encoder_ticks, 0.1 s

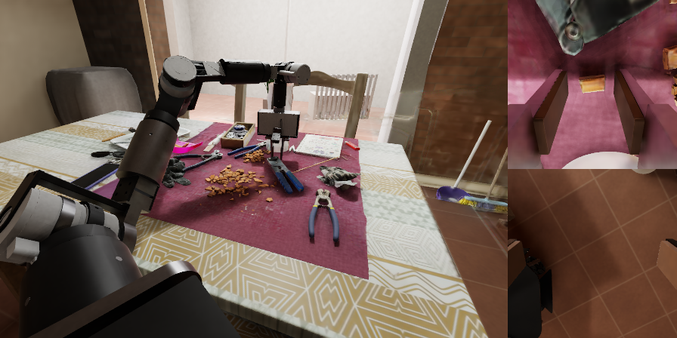R joints 105 60 -66 -114 -26 -78 -148, 333 -530 157, 29 4 -96, 1 -100 -4, 74. L joints -41 57 54 -59 -133 87 136, 698 612 14, 0 -1 -100, -59 81 0, 27. Torso joints 271. Base. Head 50 28. Camera 105 38 387, 57 68 -46, 77 -64 0
3248,2731,1296,746,1749,1164,369,74,1583,2697,2663,1380,533,3034,3594,27,271,0,0,2048,2617,2365

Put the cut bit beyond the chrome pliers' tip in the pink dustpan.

3248,2731,1296,746,1749,1164,369,74,1584,2696,2663,1377,533,3031,3593,23,271,0,0,2048,2616,2365
